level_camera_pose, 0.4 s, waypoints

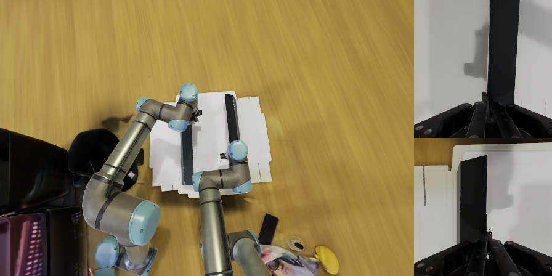R 140 904 78, 6 100 1, -99 6 -8, 2. L -89 908 311, -7 100 0, -99 -7 -8, 3. Camera 1035, 1 98 20, 100 -1 0
R535726270506600501401506492002 L478727328493600500401493492003

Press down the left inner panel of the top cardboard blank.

R525740268516599501402516491000 L488741328483599499402483492000
